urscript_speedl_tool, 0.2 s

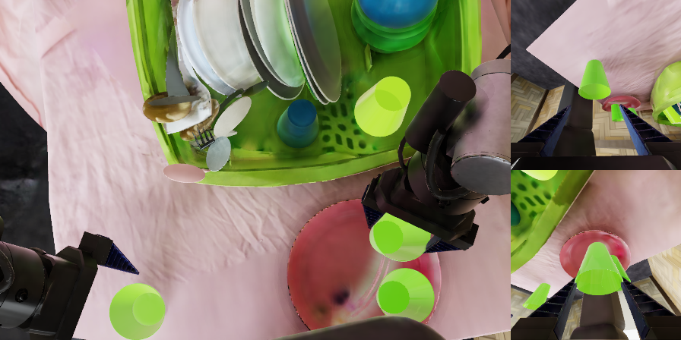R 194 840 68, -11 97 -23, 91 0 -42, 77. L -180 833 -28, 49 86 -15, 31 -1 95, 98. Camera 974, 0 98 18, 100 0 0

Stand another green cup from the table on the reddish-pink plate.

speedl(in_tool([0.002, -0.003, 0.078, -0.02, -0.01, 0.00]), a=5) # right
rq_move(166) # right
speedl(in_tool([0.018, 0.002, 0.106, 0.01, -0.01, -0.01]), a=5) # left
rq_move(12) # left
